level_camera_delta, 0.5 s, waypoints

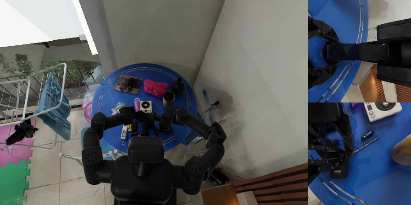R 105 1331 545, -9 100 3, 96 10 -25, 20. L 108 1359 543, 82 54 -20, -25 2 -97, 66. Camera 1389, 2 87 49, 100 -2 0

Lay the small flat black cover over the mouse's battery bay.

R503501501501500499492 L500500500500500500485
